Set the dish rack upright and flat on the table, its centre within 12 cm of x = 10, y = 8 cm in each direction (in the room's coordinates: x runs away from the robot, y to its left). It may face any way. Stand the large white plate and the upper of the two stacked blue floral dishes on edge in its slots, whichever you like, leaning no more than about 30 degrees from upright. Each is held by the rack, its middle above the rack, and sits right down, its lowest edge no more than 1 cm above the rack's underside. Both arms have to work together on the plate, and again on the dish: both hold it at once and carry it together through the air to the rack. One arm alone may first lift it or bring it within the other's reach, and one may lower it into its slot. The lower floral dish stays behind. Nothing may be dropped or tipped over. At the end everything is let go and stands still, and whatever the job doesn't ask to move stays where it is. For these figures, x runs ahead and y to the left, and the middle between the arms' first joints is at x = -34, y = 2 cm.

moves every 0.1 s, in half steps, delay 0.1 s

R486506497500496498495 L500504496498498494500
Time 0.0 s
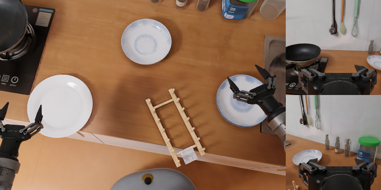C574 R579708333459529587591502542102e621713182 L410703306507526596600498493102e428714149

R474510495500490498495 L502508492499496490500
R450520491498482496483e550460509 L503514484499492482492e507478472
R438528491496478494486e565448519 L507520480497490476492e508468464
R445530487496480494490 L507524482495494482494
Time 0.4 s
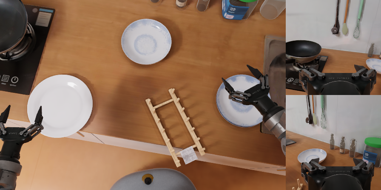C574 R571711332451530582586500551087e625709184 L410706303506526596599486498096e430712146

R447528487496480494483 L507518482497494482491
R436530489496476494485e546468536 L505522480495492478493e511476473
R436526491498476494489e550464543 L505520480495492478495e500464468
R438528489498476494482 L507522480495492480492
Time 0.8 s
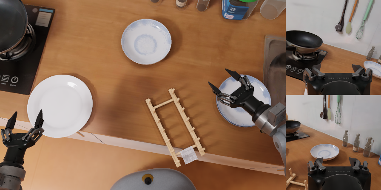C574 R559716329441534573577497564071e634703191 L411710300505528596596471503088e433708141

R434528489496476494484 L507522480497490478493
R438528489496478494490 L507522480497492478495e505468472
R436528489498476494483 L507522480495492476492e492454468
R434528489498476494485e534472570 L507526478493492478493
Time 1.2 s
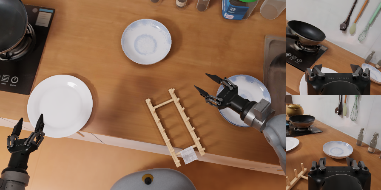C574 R546721327431537562565495576052e641699202 L411715296503530595589456511079e435704136

R438526489498478494489e532472572 L507520480495492478495
R441528481498472492487 L507524476495490474492e507464474
R439532477497468490489 L507528472496488468493e502450468
R467520488498480494493 L507522480495492482495
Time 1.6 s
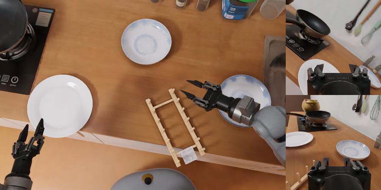C574 R533727323422542547549494587034e646695214 L413720291503532595577439518069e437698132

R485514481498480494500 L503520482497492482492
R490518467498472492500 L507524476495488472493e507466480
R494518464499466490500 L508534468494486466489e503454476
R498520462497466490500 L510536468494488466492
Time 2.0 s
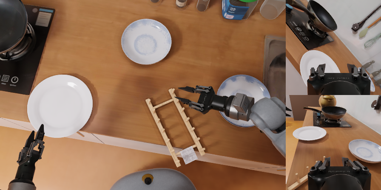C574 R530730316417547530530493595032e648691223 L414725286501534594563427526060e439692128

R500518464499468490500 L508534470494488466489
R498518462499468490500 L508536470494486466492e507466484
R498518462497466490500 L508534468494486466489e499458482
R498516464498466492500 L510536468492488468492
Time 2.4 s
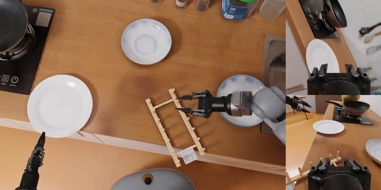C574 R529734306416553507505494600032e648689231 L416732280502537593539414533048e442686124

R496514466498468492500 L506534468494488468489
R494516462496468492500 L508534468494488466492e501468488
R494514462498468492500 L506536470494486466489e491462489
R494514464498468492500 L507536472494488470493
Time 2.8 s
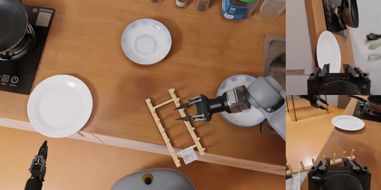C574 R529738298420559487481496598032e646693239 L417739274503540591513409540035e443681122

R495506480498480496500 L505524482497494482495
R495504488498488498500 L501524488498496492500
R497508484498486498500 L500526494498498494500e484492501
R495506484500486498500e499490524 L500526494498498494500e478492503
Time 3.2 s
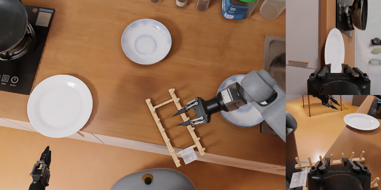C574 R528740293425561474467499594032e643695244 L418744271504542591503409542030e442678122

R497504490500490498500e503482524 L500522494
R503504490500492496500 L500518494498498496500
R500504494 L500510498
R500502494500494498500 L500510502
